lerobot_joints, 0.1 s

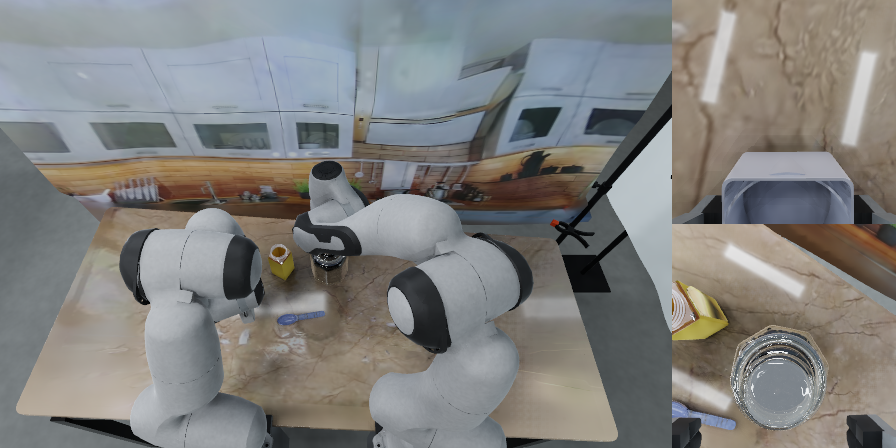R joints -26 12 49 -129 -13 136 47, 495 -12 224, 1 0 -100, 50 -87 0, 78. L joints -11 22 8 -152 -27 173 -36, 391 239 28, -2 -1 -100, 97 23 -2, 53. Camera -117 -39 1191, 56 0 -83, 0 -100 0
{"right_j1.pos": -25.7, "right_j2.pos": 11.8, "right_j3.pos": 49.0, "right_j4.pos": -128.8, "right_j5.pos": -12.7, "right_j6.pos": 136.4, "right_j7.pos": 47.2, "right_grip.pos": 100, "left_j1.pos": -11.4, "left_j2.pos": 22.5, "left_j3.pos": 7.8, "left_j4.pos": -152.3, "left_j5.pos": -26.5, "left_j6.pos": 172.8, "left_j7.pos": -36.0, "left_grip.pos": 67}

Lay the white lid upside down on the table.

{"right_j1.pos": -24.2, "right_j2.pos": 14.9, "right_j3.pos": 47.5, "right_j4.pos": -127.5, "right_j5.pos": -15.9, "right_j6.pos": 136.8, "right_j7.pos": 48.8, "right_grip.pos": 100, "left_j1.pos": -11.6, "left_j2.pos": 23.2, "left_j3.pos": 8.2, "left_j4.pos": -151.3, "left_j5.pos": -27.0, "left_j6.pos": 173.5, "left_j7.pos": -37.1, "left_grip.pos": 61}
